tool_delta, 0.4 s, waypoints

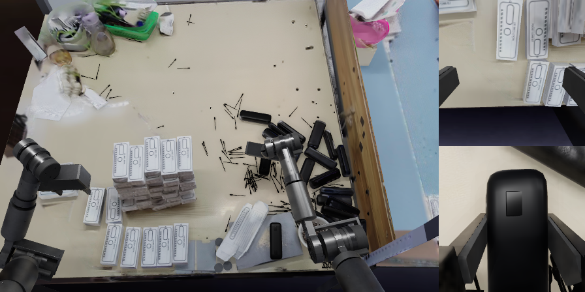R 159 1335 654, 8 92 39, 98 0 -22, 38. L -457 1123 428, 3 100 3, 100 -3 1, 80. Camera 1354, -1 89 46, 100 1 0

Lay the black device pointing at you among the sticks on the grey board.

R501497494501500501493 L499501502500500500500
